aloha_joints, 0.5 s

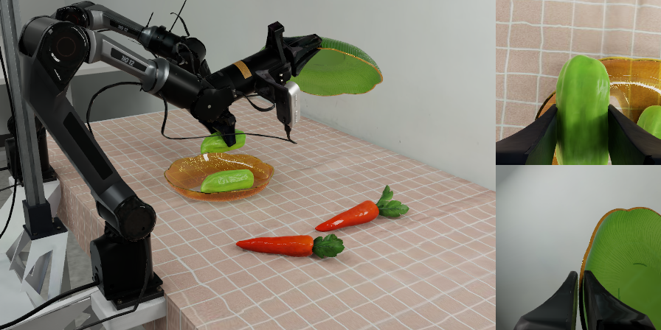R joints 4 66 -29 12 -52 102, 352 -313 369, 94 -11 33, 35 35 -87, 5. L joints -37 113 -86 16 49 -50, 387 50 90, 36 0 -93, 5 -100 2, 38. Camera -303 -1120 543, 51 78 -36, 84 -54 0
[-0.651, 1.979, -1.506, 0.283, 0.864, -0.879, 0.38, 0.075, 1.147, -0.508, 0.216, -0.915, 1.780, 0.05]

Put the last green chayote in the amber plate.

[-0.749, 1.911, -1.386, 0.257, 0.805, -0.745, 0.00, 0.075, 1.147, -0.508, 0.216, -0.915, 1.780, 0.00]
